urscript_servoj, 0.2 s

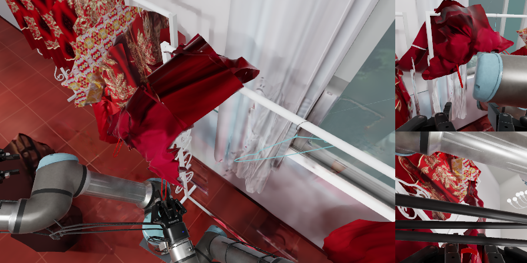R joints 171 -84 136 -239 -119 34, 75 249 1523, 62 78 12, -67 44 60, 29. L joints 36 -133 -15 -189 77 -5, -91 705 1598, 70 -60 -38, -65 -76 0, 54. Camera -127 -2 2360, 48 26 -83, 48 -88 0
servoj([2.9891, -1.4694, 2.3665, -4.1739, -2.0826, 0.5870]) # right
rq_move(170) # right
servoj([0.6275, -2.3226, -0.2673, -3.2966, 1.3502, -0.0910]) # left
rq_move(98) # left

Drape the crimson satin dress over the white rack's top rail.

servoj([2.9725, -1.4559, 2.3849, -4.1977, -2.0645, 0.5772]) # right
rq_move(254) # right
rq_move(97) # left
